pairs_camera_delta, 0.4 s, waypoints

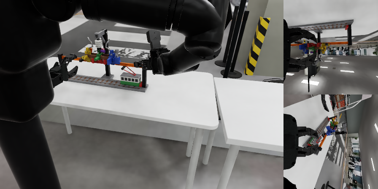R -3 -157 997, -37 -14 92, 92 -19 34, 28. L -346 -170 1053, 28 -48 83, 7 -85 -51, 45. Camera 559, 1 -86 -50

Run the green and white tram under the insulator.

R: position x=+0 y=+0 z=+0 rotation rx=+0.0 ry=+0.0 rz=+0.1 grip=+1 | L: position x=-4 y=+7 z=-10 grip=+1
